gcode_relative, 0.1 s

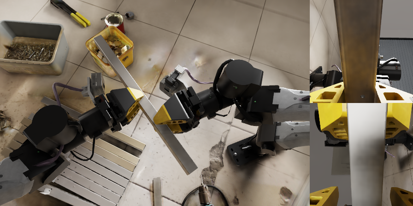R 119 -81 256, -6 100 -1, -2 -1 -100, 50. L 192 -58 253, 21 -98 -3, 2 -2 100, 23. Camera 0 -12 683, 36 -17 -92, -36 -93 3

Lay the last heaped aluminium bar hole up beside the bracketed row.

T1 G91 G1 X3.4 Y-12.3 Z4.2 A0.5 B-0.9 C-0.7 S50.1
T2 G91 G1 X0.8 Y12.6 Z-5.6 A1.4 B1.2 C0.8 S0.0
